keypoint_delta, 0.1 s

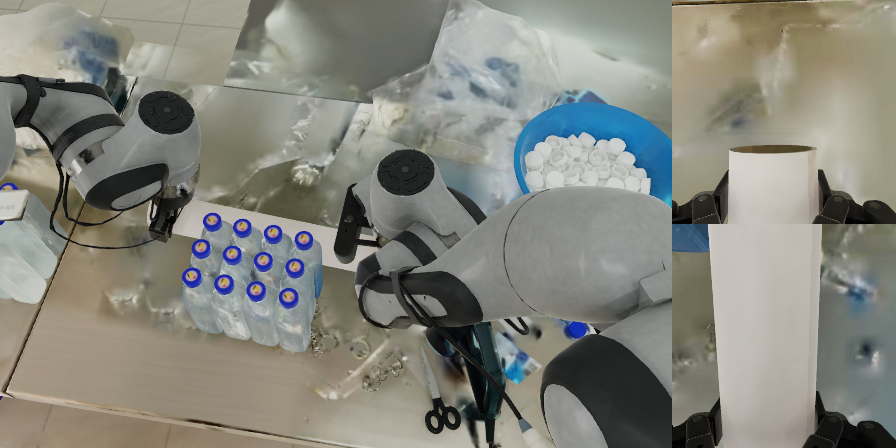R 107 944 457, 6 99 13, 22 -14 97, 67. L -294 938 549, -23 97 13, 23 -7 97, 67. Camera 985, 0 87 49, 100 0 0

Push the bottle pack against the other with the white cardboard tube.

R505494494505494542490505463 L505500510491504458509497536
